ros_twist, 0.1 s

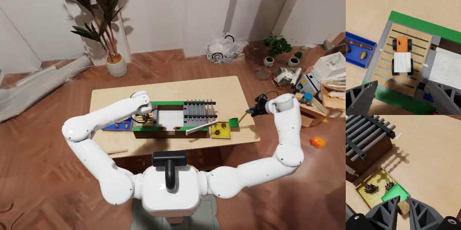R 464 -475 216, 39 46 -80, 64 -76 -12, 12. L 472 153 238, 35 11 -93, 28 -96 0, 62. Camera -173 -20 1273, 52 0 -86, -4 -100 -2

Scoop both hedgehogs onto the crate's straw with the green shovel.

right_twist: {linear: {x: 0.010, y: 0.007, z: -0.003}, angular: {x: 0.04, y: -0.08, z: -0.17}}
right_gripper: {position: 0.000}
left_twist: {linear: {x: 0.000, y: 0.000, z: 0.000}, angular: {x: 0.00, y: 0.00, z: 0.00}}
left_gripper: {position: 0.062}
